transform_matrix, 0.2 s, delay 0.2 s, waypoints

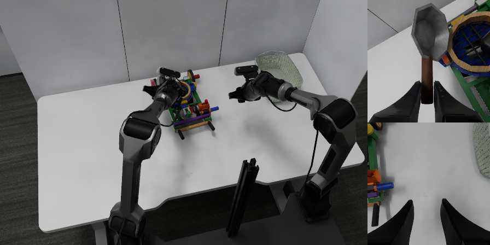R 383 -171 167, 50 0 -87, -1 -100 -1, 32. L 476 128 134, 59 14 -79, -28 -89 -36, 14. Camera -433 230 1231, 57 -12 -81, -21 -98 0
right matrix: 0.866 -0.015 0.500 0.383 -0.017 -1.000 0.001 -0.171 0.500 -0.009 -0.866 0.167; gripper: 0.032
left matrix: 0.753 -0.282 0.595 0.476 -0.440 -0.888 0.136 0.128 0.490 -0.364 -0.792 0.134; gripper: 0.014

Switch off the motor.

right matrix: 0.856 -0.021 0.516 0.397 -0.020 -1.000 -0.008 -0.130 0.516 -0.004 -0.856 0.161; gripper: 0.033
left matrix: 0.769 -0.295 0.567 0.481 -0.363 -0.932 0.008 0.136 0.526 -0.211 -0.824 0.138; gripper: 0.000
